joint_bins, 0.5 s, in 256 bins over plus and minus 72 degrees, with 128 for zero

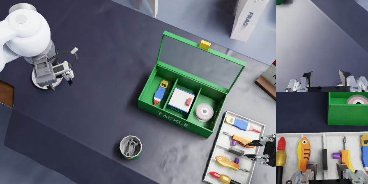R joints 49 38 -112 82 53 1 -55, 482 -265 71, 1 46 -89, 100 -2 0, 36. L joints -68 -22 101 -105 -8 -18 80, 414 339 201, 1 0 -100, -64 77 -1, 49. Camera 170 -13 1026, 35 15 -92, 38 -92 0

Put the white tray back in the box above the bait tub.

120 132 129 127 129 130 135 103 128 128 128 128 128 128 128 142
